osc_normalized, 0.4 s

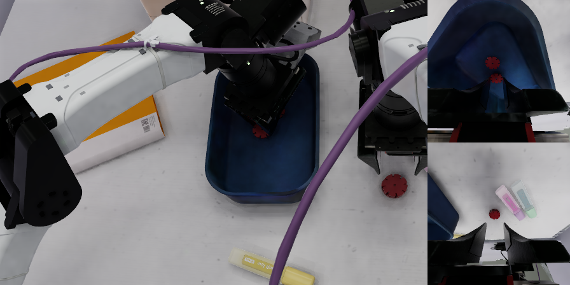R 296 -221 57, 11 -2 -99, -3 -100 2, 42. L 378 -31 27, 19 -12 -97, -54 -84 0, 30. Camera 4 -194 689, 43 31 -85, 14 -95 -27

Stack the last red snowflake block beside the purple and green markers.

[0.182, 0.259, 0.275, 0.020, -0.064, 0.529, 0.00, -0.025, 0.497, 0.489, -0.013, -0.009, 0.188, 0.53]
